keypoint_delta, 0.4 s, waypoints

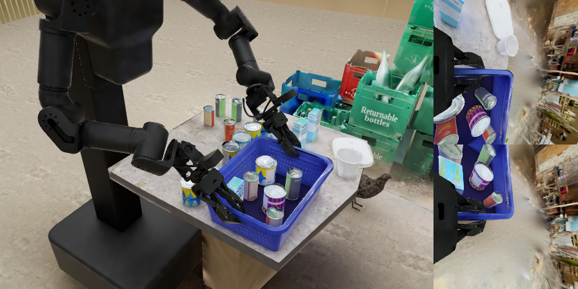R 69 770 741, 67 64 -36, -57 14 -81, 20. L 292 767 1054, 57 64 -51, -57 -14 -81, 21. Camera 865, 0 57 82, 100 0 0

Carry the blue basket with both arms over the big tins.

R504507500489502485512497517 L501509500513503516489497482
